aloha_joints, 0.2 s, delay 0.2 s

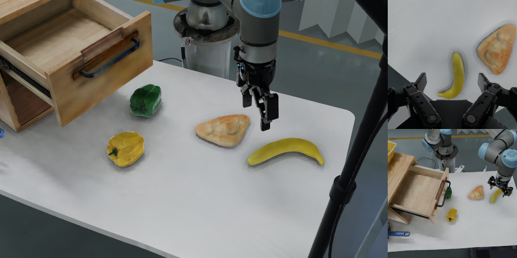R joints 162 -111 -91 -61 91 89, 323 572 167, 2 12 -99, -28 -95 -12, 89. Camera 895 1075 929, -42 -54 -73, -79 61 0
[2.823, -1.940, -1.594, -1.062, 1.590, 1.558, 1.00]

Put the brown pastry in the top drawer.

[2.868, -1.863, -2.006, -0.838, 1.575, 1.286, 1.00]
